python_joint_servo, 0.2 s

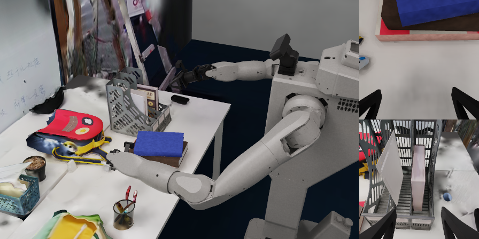R joints -41 -60 45 106 -83 -29 -38, 713 -305 285, 89 4 -46, 5 -100 2, 56. L joints 52 40 -56 -61 14 11 71, 720 213 95, 6 -64 -77, -100 -10 0, 89. Torso joints -345. Base. Camera -36 1471 1360, 31 -77 -56, -93 -37 0
right.servo_j([-0.710, -1.043, 0.793, 1.856, -1.457, -0.500, -0.666])
right.gripper.move(0.056)
left.servo_j([0.913, 0.691, -0.979, -1.069, 0.253, 0.188, 1.240])
left.gripper.move(0.089)
torso.move(-0.345)
base.move(0.000, 0.000, 0.000)

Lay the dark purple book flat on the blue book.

right.servo_j([-0.709, -1.001, 0.783, 1.806, -1.423, -0.516, -0.649])
right.gripper.move(0.055)
left.gripper.move(0.090)
